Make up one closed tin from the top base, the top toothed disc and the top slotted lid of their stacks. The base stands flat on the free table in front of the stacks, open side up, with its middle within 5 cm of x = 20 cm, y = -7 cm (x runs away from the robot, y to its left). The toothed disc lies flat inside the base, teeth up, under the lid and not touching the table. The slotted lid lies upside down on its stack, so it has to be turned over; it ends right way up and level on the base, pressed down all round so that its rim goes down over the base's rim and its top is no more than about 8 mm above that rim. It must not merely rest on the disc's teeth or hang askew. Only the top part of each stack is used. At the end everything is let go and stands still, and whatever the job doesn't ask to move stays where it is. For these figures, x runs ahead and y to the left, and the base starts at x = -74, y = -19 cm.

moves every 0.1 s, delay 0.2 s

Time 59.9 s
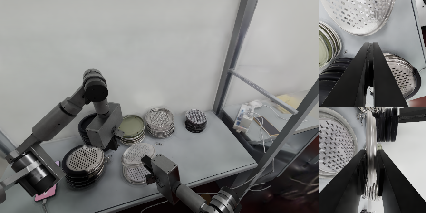C538 R484635337436529571484405525011e587631240 L454625345500600500475500403000e408590310 E500538

R499504500501500499500
R499504500
R499504500
R499504499
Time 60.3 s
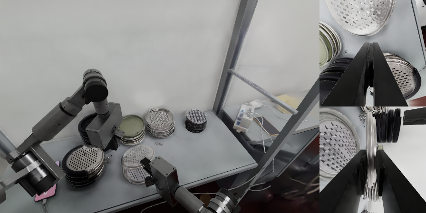C538 R483637337437529572482404523011e588631241 L454625345500600500475500403000e408590310 E500538

R499503499501500500500
R500503500e505501506
R500503500e505501508
R500502500
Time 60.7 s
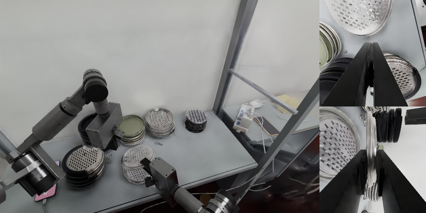C538 R483638336437528572483404523011e588631241 L454625345500600500475500403000e408590310 E500538

R499502500501500499500
R499502500
R499503500
R500503500
